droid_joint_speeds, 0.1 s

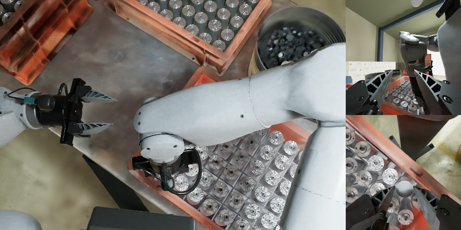R joints 16 -78 -37 -117 8 -7 54, 199 -4 94, -18 -4 -98, -20 98 0, 42. L joints 61 -18 -22 -97 -87 -41 -75, 282 114 264, 0 -95 31, -100 0 0, 48. Camera 69 -32 999, 29 3 -96, 11 -99 0

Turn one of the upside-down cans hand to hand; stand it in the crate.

[0.01, 0.00, 0.00, -0.01, -0.01, -0.01, 0.00, 0.75, 0.00, 0.00, 0.00, 0.00, 0.00, 0.00, 0.00, 0.38]
